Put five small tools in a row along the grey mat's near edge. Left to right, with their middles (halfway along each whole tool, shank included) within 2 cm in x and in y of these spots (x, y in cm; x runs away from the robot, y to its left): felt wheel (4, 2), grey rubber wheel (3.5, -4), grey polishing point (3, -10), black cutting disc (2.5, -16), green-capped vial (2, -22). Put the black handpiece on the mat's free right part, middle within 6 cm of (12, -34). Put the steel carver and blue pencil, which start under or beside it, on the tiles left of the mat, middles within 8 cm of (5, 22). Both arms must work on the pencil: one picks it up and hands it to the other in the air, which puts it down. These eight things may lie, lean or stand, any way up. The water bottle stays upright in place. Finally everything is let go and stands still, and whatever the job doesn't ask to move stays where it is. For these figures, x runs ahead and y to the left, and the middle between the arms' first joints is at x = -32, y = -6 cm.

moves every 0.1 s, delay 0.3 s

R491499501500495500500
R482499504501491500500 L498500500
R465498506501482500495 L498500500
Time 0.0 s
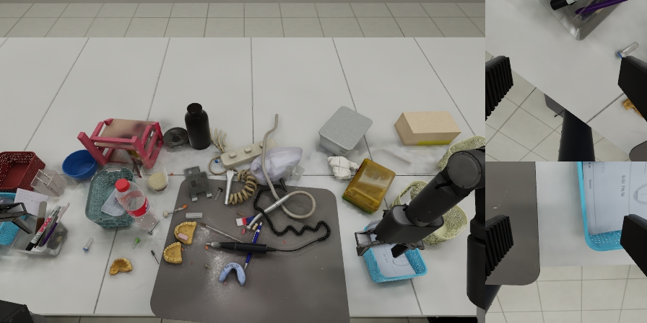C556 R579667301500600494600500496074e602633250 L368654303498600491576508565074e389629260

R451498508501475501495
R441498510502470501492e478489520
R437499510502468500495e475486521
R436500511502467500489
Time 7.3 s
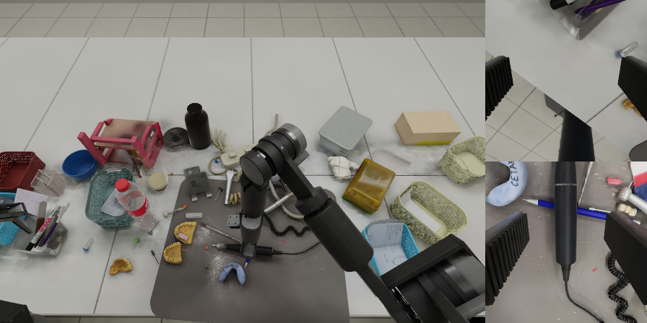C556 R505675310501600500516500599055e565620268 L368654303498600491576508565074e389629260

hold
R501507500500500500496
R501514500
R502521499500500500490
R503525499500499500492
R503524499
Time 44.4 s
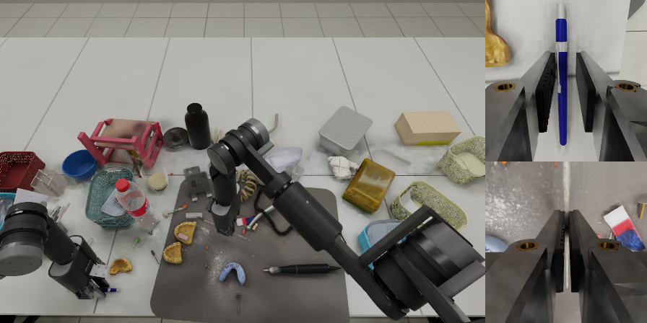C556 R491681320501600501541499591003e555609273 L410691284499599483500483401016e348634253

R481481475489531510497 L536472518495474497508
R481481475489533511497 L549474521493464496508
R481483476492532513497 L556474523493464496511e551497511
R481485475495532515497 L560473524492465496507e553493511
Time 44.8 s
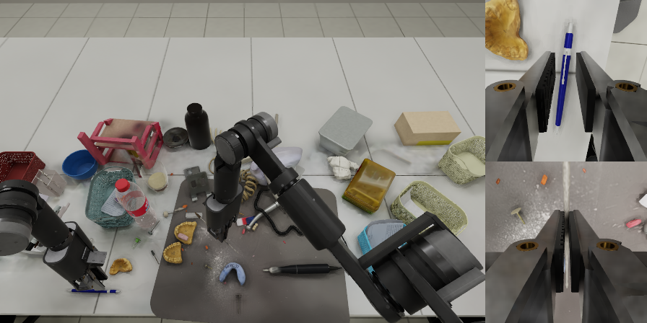C556 R485674312489599490571515569003e555612271 L414679287503598480517480404017e355630259

R483489476496529514497 L557474521494466494512
R484491476496527514497 L552475520496466493509
R489494482497520510497 L548477519496465491507
R494498487498512506497 L547478518496463490500
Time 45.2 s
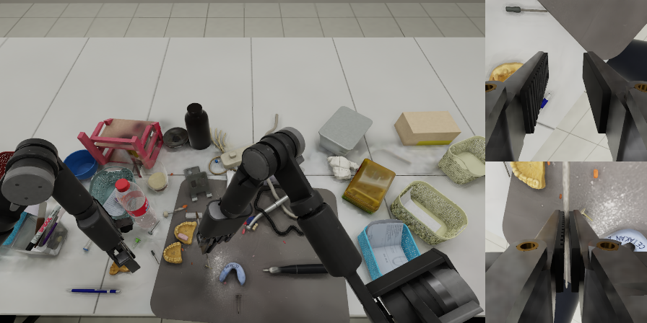C556 R476666302464593491590537525003e559625263 L436669297520595475564468430028e373628263

R497500494499506503497 L543480516497466491500e514508492
R499501498 L540482513498471493500e509505494
L525489509499481496500
L517493505499490497500
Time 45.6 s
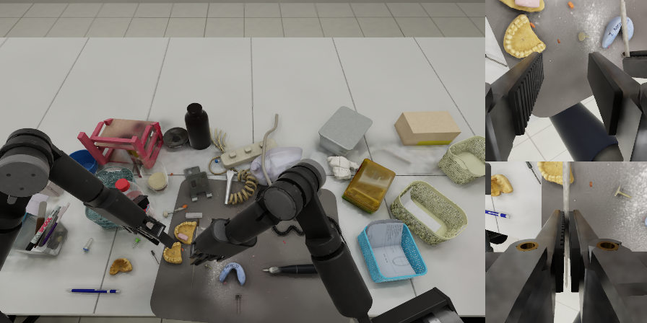C556 R471663295452588498588548501003e561637253 L453660306539591486586458471034e384630262

L508497502499495499500e495498503
Re504497503 L503499500e491498504
Re504497503 L497501500
hold
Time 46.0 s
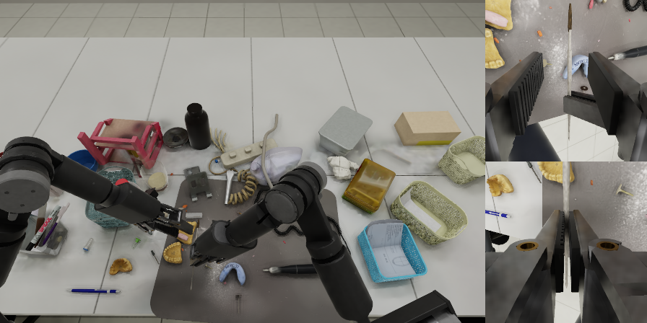C556 R471664295451587499587549500003e561637252 L466655310549587498587451501034e387631260

hold
hold
hold
L504507501500500500493
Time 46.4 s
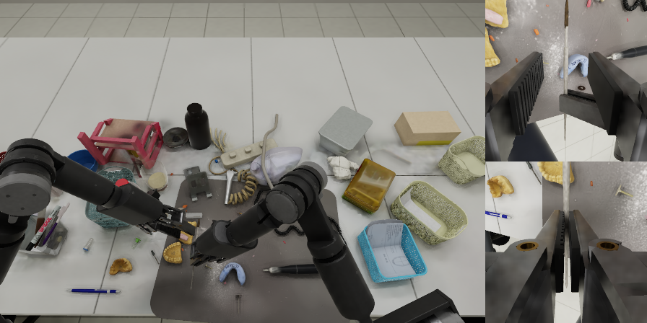C556 R471664295451587499587549499003e562637253 L466655310549587498587451501034e385631260

L508514502500500500493
L510518501500500500495e489501501
L510519500e486500502
L503516500
L504511499
L504507499
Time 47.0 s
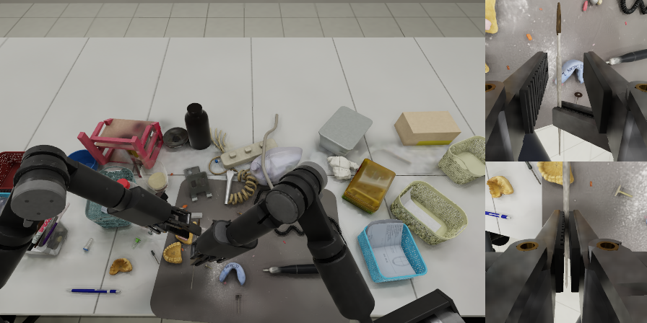C556 R471664295451587499587549499003e562637253 L470658311550586499586450501027e384631260

L502504499e487495506
L501502500500500500473e486494506
L496502502501500501473
L499501501500500500484
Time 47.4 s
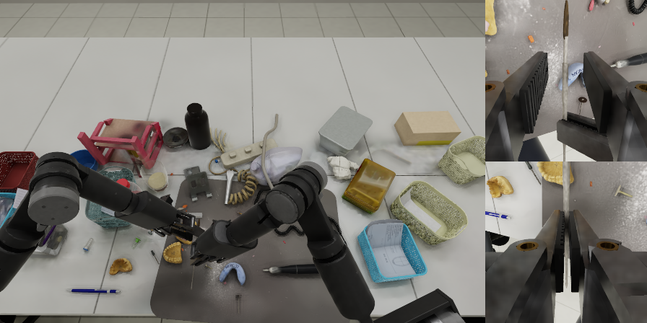C556 R471664295451587499587549499003e562637253 L472663311550587498587450501027e382632260

L500500500
hold
hold
hold
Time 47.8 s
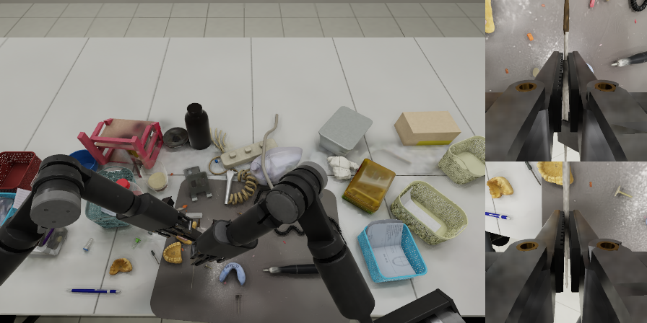C556 R471664295451587499587549499003e562637253 L472664310549587498587451500004e380631261

hold
hold
hold
R499500500500500500523
R499500500500500500523
R500500500500500500519
R500500500500500500505
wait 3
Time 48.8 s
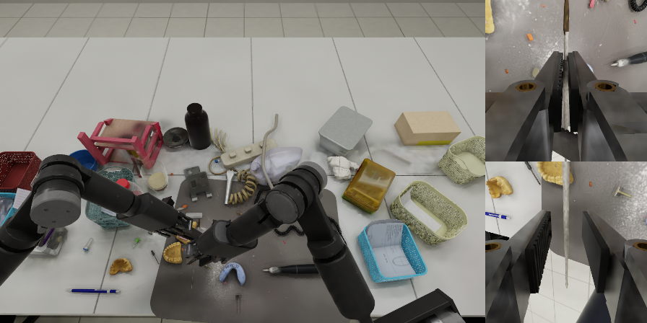C556 R471664295451587499587549499023e562637253 L472664310549587498587451500004e379631261

R506489500500500500506
R512479500500500500506
R522478503501500498505
R531480504501500496500 Le490494506
R544489506501500493500 L492501498499496502497e486496504
R555496507500500491500 L482503498499492505497
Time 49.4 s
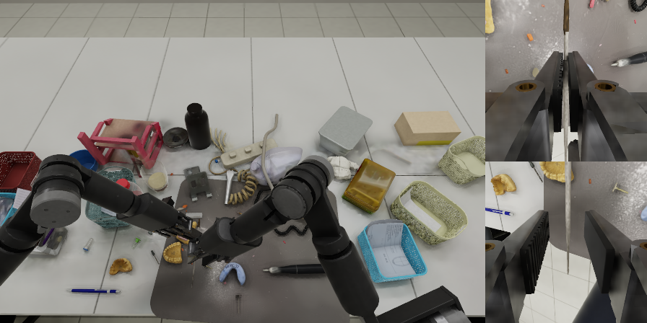C556 R475659295452587499587548499027e563635255 L472664310549587498587451500004e379631262

R561500508500501490500 L471505494498485507497
R563500509501501489500 L460507491496478510497
R564502508501501490500e542487506 L452509488495473513497
R564503508500501491500e544488502 L449510487495470515497
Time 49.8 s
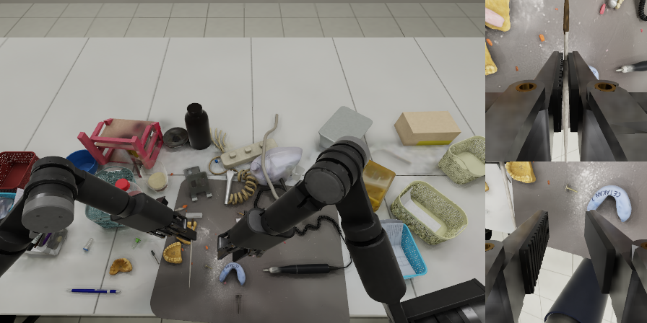C556 R491655296459591498591541500027e570631259 L468664311547588501588453507004e376630262

R566505508500501489500 L450510487494471514497
R564506507500500488500 L451510487494472513497
R564506507501500488500 L448512487492475510497
R564507507501501487500 L446513486490478506497
